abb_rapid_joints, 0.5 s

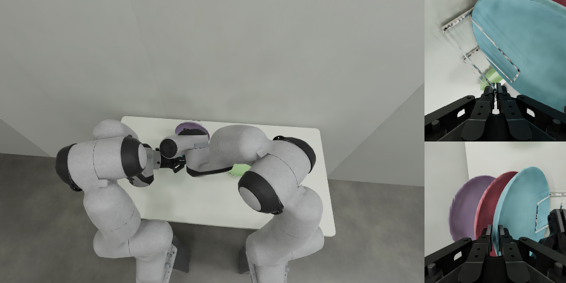R joints 15 11 29 -129 -66 145 149, 473 122 184, 58 -8 -81, -80 11 -58, 8. L joints 6 12 2 -151 -87 117 -21, 407 122 98, 22 -87 -45, 78 -12 61, 3. Camera -115 -35 1181, 51 3 -86, 3 -100 -2
T_ROB_R: MoveAbsJ [14.5,11.0,29.1,-128.8,-66.1,144.7,149.5], vmax, fine, tool0;
T_ROB_R: g_MoveTo 8.2;
T_ROB_L: MoveAbsJ [5.9,12.2,2.3,-150.9,-87.2,116.7,-20.5], vmax, fine, tool0;
T_ROB_L: g_MoveTo 3.3;

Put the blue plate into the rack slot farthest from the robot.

T_ROB_R: MoveAbsJ [14.4,5.4,29.6,-128.8,-60.8,143.5,144.2], vmax, fine, tool0;
T_ROB_R: g_MoveTo 0.0;
T_ROB_L: g_MoveTo 0.1;
